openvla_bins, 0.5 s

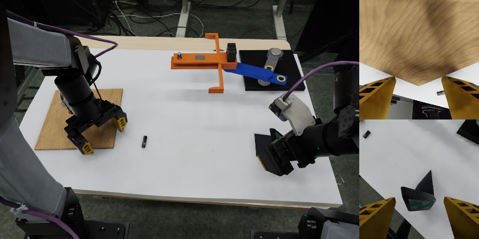R 212 58 540, -34 19 92, 80 -44 39, 85. L -189 47 640, 20 71 67, 70 -59 41, 80. Camera 556, -3 -58 -81

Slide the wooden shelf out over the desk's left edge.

94 81 97 184 139 120 122 105 96 152 128 117 114 221
